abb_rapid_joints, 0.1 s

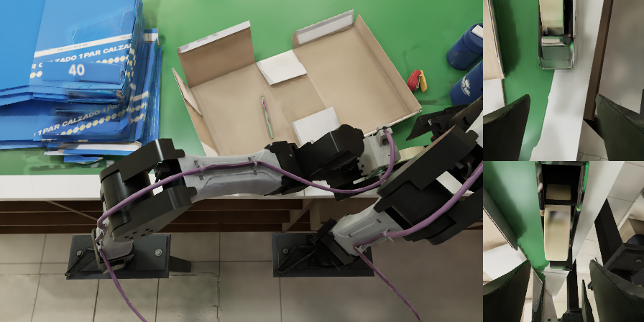R joints -48 98 82 -74 0 29, 198 -425 122, 0 0 -100, -98 -22 0, 62. L joints -71 116 78 5 6 4, 164 -294 86, 17 -83 -54, -98 -20 0, 69. Camera -50 -43 796, 32 0 -95, -1 -100 0
T_ROB_R: MoveAbsJ [-48.2,98.1,82.1,-74.2,-0.2,29.2], vmax, fine, tool0;
T_ROB_R: g_MoveTo 61.8;
T_ROB_L: MoveAbsJ [-71.1,115.7,77.7,5.2,6.2,4.3], vmax, fine, tool0;
T_ROB_L: g_MoveTo 69.3;

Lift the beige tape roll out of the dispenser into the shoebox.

T_ROB_R: MoveAbsJ [-48.2,97.7,82.1,-74.2,-0.1,29.1], vmax, fine, tool0;
T_ROB_R: g_MoveTo 61.5;
T_ROB_L: MoveAbsJ [-71.2,118.3,80.4,7.5,6.2,3.4], vmax, fine, tool0;
T_ROB_L: g_MoveTo 70.1;
